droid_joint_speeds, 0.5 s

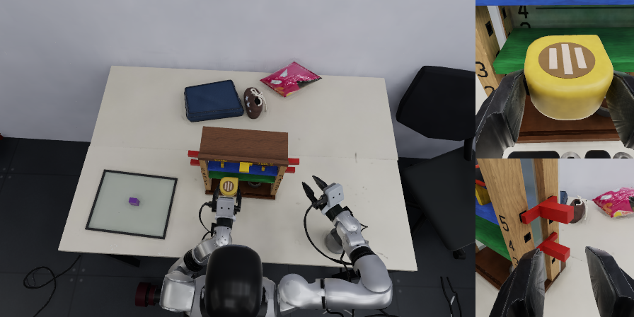R joints -101 -107 122 -16 97 -30 22, 320 -215 207, 84 53 -14, 53 -85 1, 34. L joints -27 12 -35 -43 -28 49 59, 311 31 152, 99 -5 -9, -5 -100 0, 56. Camera -18 10 1096, 42 -1 -91, 3 -100 2

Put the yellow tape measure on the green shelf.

[0.00, 0.00, 0.00, 0.00, 0.00, 0.00, 0.00, 0.58, -0.25, -0.03, 0.20, 0.25, -0.07, 0.01, -0.15, 0.46]
